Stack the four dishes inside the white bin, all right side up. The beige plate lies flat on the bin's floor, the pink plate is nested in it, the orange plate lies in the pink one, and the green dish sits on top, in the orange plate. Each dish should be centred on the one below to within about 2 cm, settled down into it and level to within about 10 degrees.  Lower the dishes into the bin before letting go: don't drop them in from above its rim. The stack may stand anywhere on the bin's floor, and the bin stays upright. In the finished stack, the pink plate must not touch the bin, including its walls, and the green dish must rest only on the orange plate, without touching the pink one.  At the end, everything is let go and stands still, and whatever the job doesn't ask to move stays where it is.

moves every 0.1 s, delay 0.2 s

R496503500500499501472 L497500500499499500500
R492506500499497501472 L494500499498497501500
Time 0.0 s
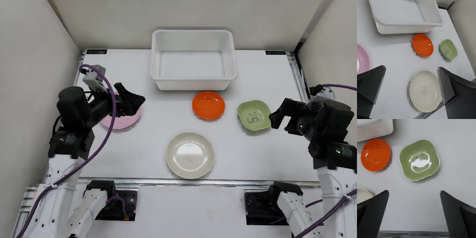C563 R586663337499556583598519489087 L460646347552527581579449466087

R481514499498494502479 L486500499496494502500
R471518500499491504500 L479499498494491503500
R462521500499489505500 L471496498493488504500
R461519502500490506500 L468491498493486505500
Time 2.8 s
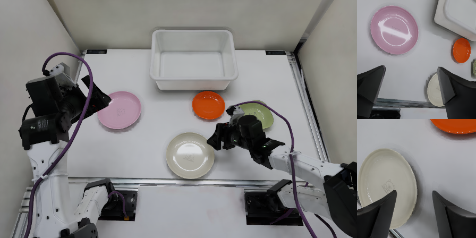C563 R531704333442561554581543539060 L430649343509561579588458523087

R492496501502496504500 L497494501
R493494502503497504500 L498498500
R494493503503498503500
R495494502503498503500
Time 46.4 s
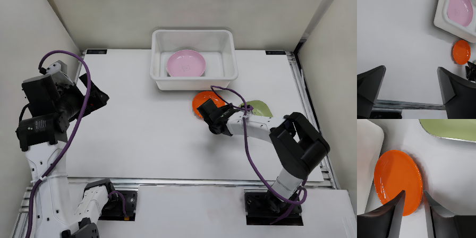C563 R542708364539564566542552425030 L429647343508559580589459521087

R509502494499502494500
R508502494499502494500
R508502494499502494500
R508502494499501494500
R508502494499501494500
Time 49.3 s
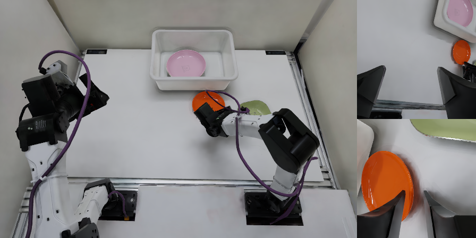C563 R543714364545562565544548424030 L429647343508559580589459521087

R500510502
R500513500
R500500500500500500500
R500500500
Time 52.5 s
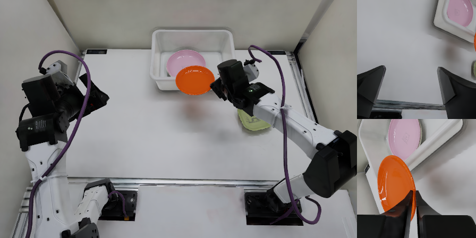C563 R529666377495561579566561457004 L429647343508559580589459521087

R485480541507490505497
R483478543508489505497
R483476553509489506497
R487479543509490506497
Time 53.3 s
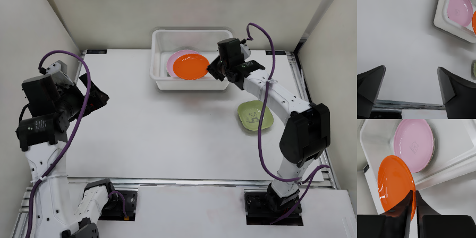C563 R527670398488563577571560463004 L429647343508559580589459521087

R490486541510490504497
R490488542510490504497
R489487550512489504497
R491487540511490504497
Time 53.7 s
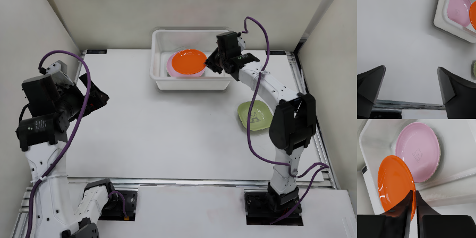C563 R526674409484562577574559467004 L429647343508559580589459521087

R494492538510490503497
R493492539511489502497
R491491547513487503497
R493490537511489503497
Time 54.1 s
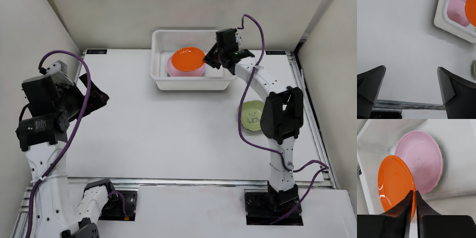C563 R526680420481562576576558472004 L429647343508559580589459521087

R495498533510488502497
R495501532510487501497
R493499535511486501497
R494497530510487501497
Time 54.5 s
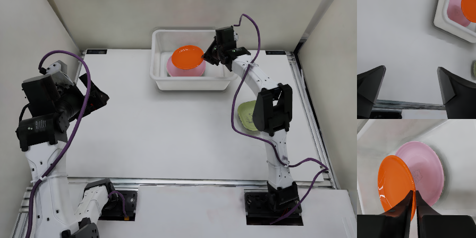C563 R525686429477560576579557479004 L429647343508559580589459521087

R496501520508487500497
R496498513507488500497
R495493512507488500497
R494489513508489501497
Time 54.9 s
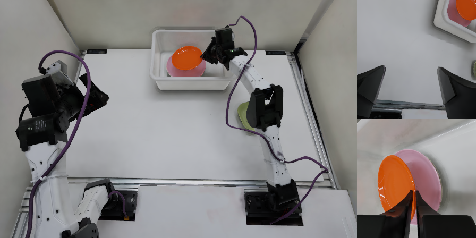C563 R525694436473560575582555486004 L429647343508559580589459521087

R495488513508490502497
R497489510507491502497
R497486509507492503497
R497484509507492503497
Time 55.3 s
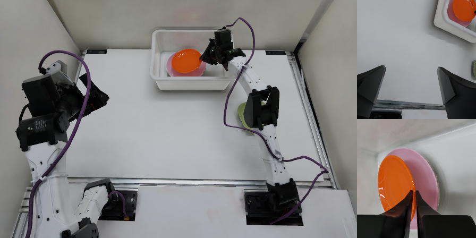C563 R525699438470561573585552492004 L429647343508559580589459521087

R496483508507492503497
R496484509507492503497
R497486508507493503497
R497485508506494504497
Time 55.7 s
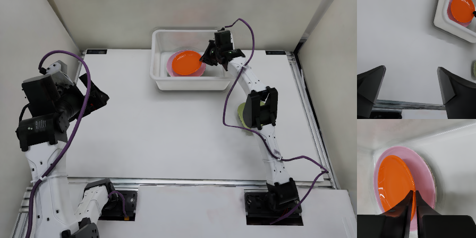C563 R525701438469562572586551494004 L429647343508559580589459521087

R497483507506494504497
R497482508506495505497
R497481508507495505497
R497479508507495505497
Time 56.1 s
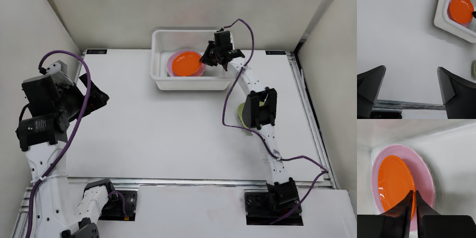C563 R524702438468562571587550495004 L429647343508559580589459521087

R497478509508495505497
R497478509508496505497
R497478509507496505497
R497478509507496505497
R497477509508496505497
R497478509508496505497
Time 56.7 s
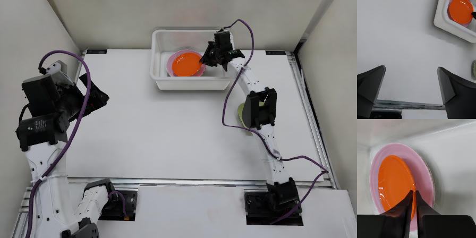C563 R524703438468563571587550496004 L429647343508559580589459521087

R497478509507496505497
R497478509508496505497
R497477509508496505497
R497477509508496505497
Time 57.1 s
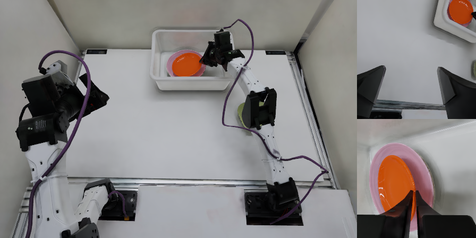C563 R525703438468563571587549495004 L429647343508559580589459521087

R497477509508496505497
R497476509508496505497
R497476509508496505497
R497476509508496505497
R497477509508496505497
R497476509508496505497
R497477509508496505497
R497478508507496505497
R497479508507497505497
R497479508507497504497
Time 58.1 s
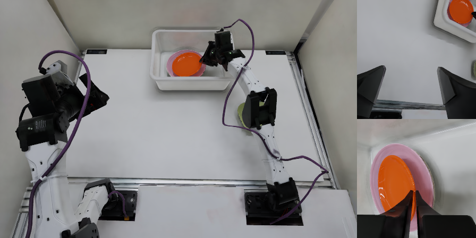C563 R525702438467562571586550496004 L429647343508559580589459521087

R497479508507497504497
R497479508507497504497
R498483507506498504497
R498487507505498503497
R499492506503499502497
R500496505502499502497
R500500504501500501497
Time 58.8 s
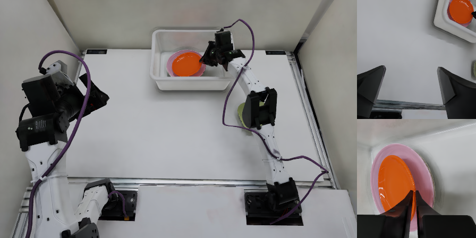C563 R525702438466562571586550497004 L429647343508559580589459521087

R501504503500500500497
R504506504
R506510505500501501497
R507512504499501501514
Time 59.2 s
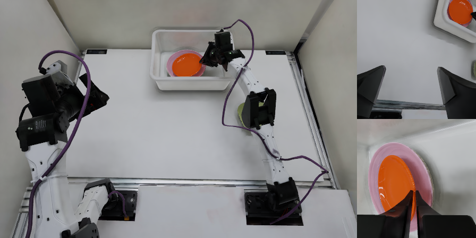C563 R525704438467563570587550496004 L429647343508559580589459521087

R509514504498501500506
R508513504499501500512
R507510504
R504502503501500501505
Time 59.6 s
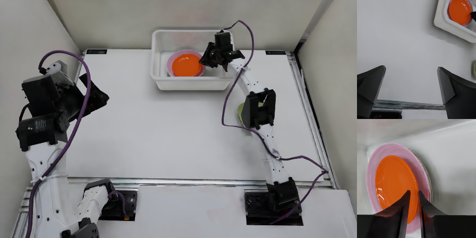C563 R525706438467564570587550495012 L429647343508559580589459521087

R503501502
R503501502
R504499501
R505495500500500500509
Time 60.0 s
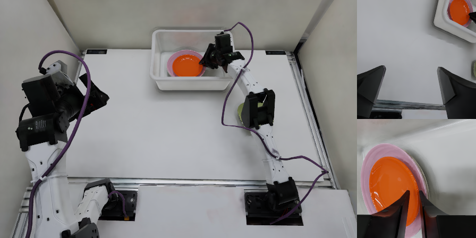C563 R526708439467564570586550495015 L429647343508559580589459521087

R506492499499500500509
R508483498500499500507
R510475496
R513457492502499499500
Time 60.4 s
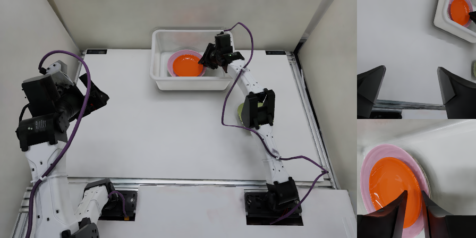C563 R526707439467563570586550495023 L429647343508559580589459521087

R516436488505498498500
R523417480506497497540
R519422488509497499540
R521417485510496499540
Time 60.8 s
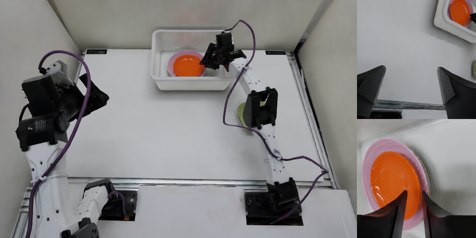C563 R529702434468567567588548494034 L429647343508559580589459521087

R526428477509495499518
R534437466506494498513
R537443464505494499500
R536440470508494501500
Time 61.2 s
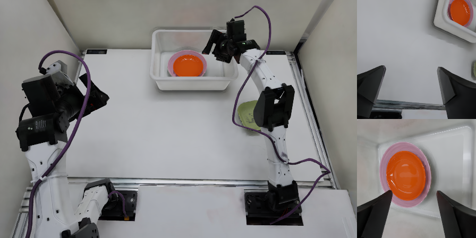C563 R536685427469566569589545496078 L429647343508559580589459521087

R532448472508493502500
R520464477506493502500
R520473477506493501500
R522477475506493501500
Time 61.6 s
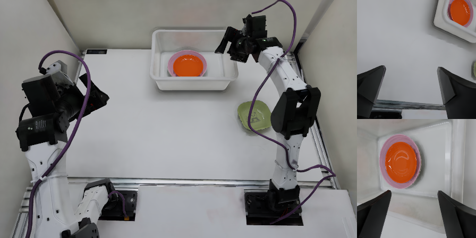C563 R547673419469564570589545498078 L429647343508559580589459521087

R527478470505493501500
R524472478507494502500
R525472480509494502500
R524480477509493502500
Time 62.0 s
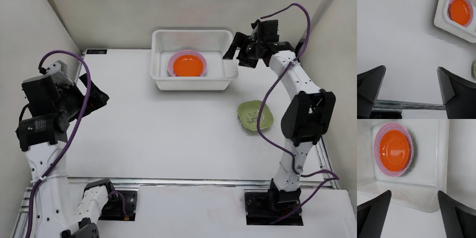C563 R555673411467566567589545499078 L429647343508559580589459521087

R527489471507492502500
R522488478507493502500
R523488481508493502500
R521491480509492501500
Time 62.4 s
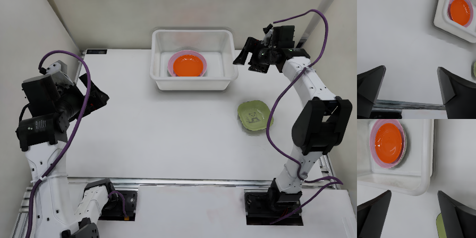C563 R566673402466566567589545501078 L429647343508559580589459521087

R525498474507492501500
R521495479507493501500
R522495481508493502500
R520497481509492502500
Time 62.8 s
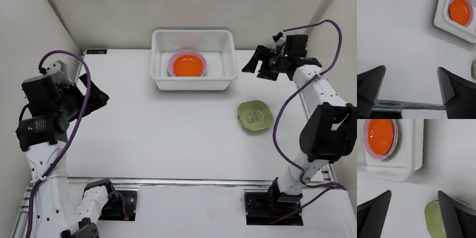C563 R574676394465566566589546502078 L429647343508559580589459521087

R523503476508492502500
R519500481508493501500
R519500482508493501500
R518502481509492501500
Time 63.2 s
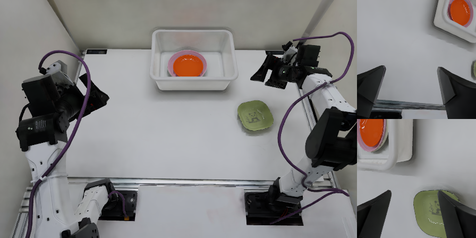C563 R581680388463566566589546503078 L429647343508559580589459521087

R522507477508492501500
R518504480508493501500
R517505482508493501500
R515507482509492501500
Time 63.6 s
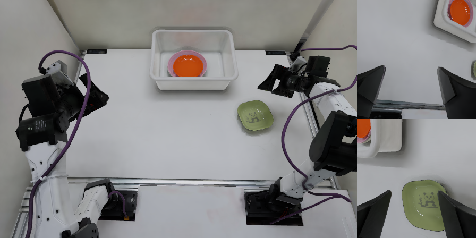C563 R591687380462566565588547504078 L429647343508559580589459521087

R517511479509492502500
R514508482509493502500
R509508487509492502500
R502506492510491501500
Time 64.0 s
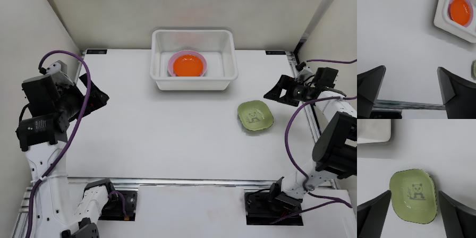C563 R596692375460565565588547506078 L429647343508559580589459521087

R500507494509492501500
R498509494508492502500
R500508495507494503500
R499506497506494503500
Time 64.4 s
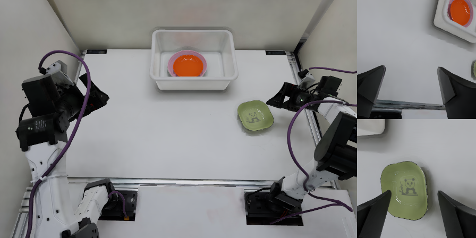C563 R599697371459563566588547511078 L429647343508559580589459521087

R496507498505494503500
R494509499504494503500
R493510498503495504500
R493511498503495504500
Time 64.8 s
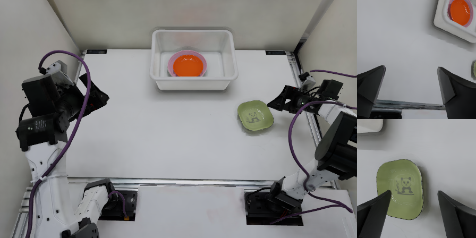C563 R600699370458561567588545514078 L429647343508559580589459521087

R493509498503495504500
R493506499503495504500
R494503499503496504500
R494501499503496504500
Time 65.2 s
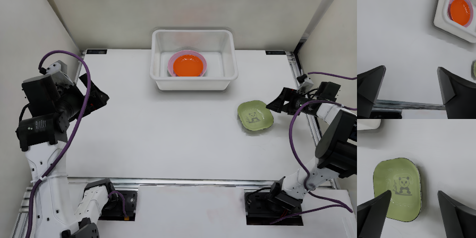C563 R600701370457561566588546515078 L429647343508559580589459521087

R494500498503496504500
R494501498503496504500
R494501498503496504500
R494501498503497504500
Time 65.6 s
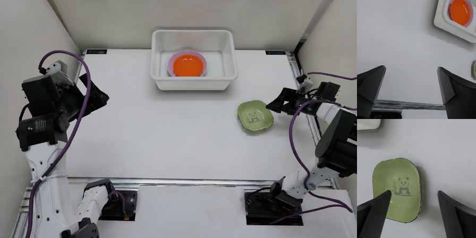C563 R600701370456561566588545516078 L429647343508559580589459521087

R494501497502497504500
R494501497502497504500
R494500497502497504500
R494501497502497504500
R494500497502497504500
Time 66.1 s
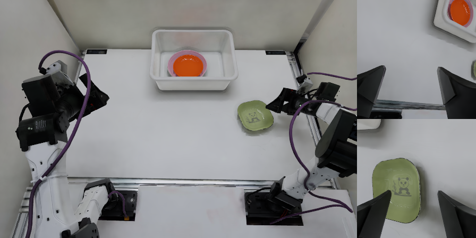C563 R600702370456561567588545516078 L429647343508559580589459521087

R494500497502497504500
R494500498502497504500
R494500498502497504500
R494500498502497504500
R494500498502497504500
R494500498502497504500
R495500498502497504500
R497501498501498503500
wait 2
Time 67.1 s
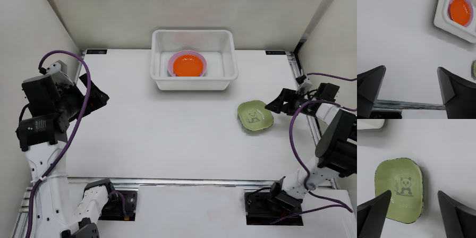C563 R598701370453558567586548518078 L429647343508559580589459521087

hold
hold
R499504499
R499507498
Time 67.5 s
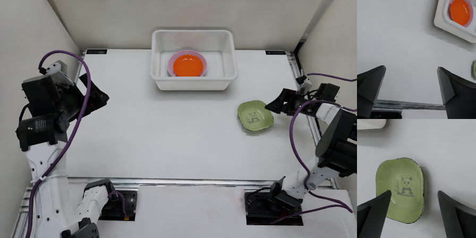C563 R598701370453558567586548519078 L429647343508559580589459521087

R499507498
R499508499
R499507500
R499507500
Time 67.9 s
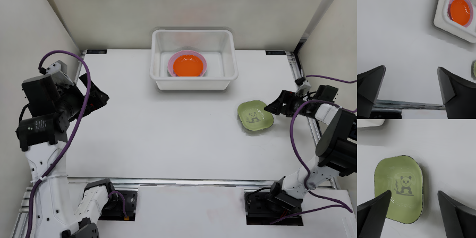C563 R598703369452558566585549519078 L429647343508559580589459521087

R499507499
R499507500
R499506500
R499507501
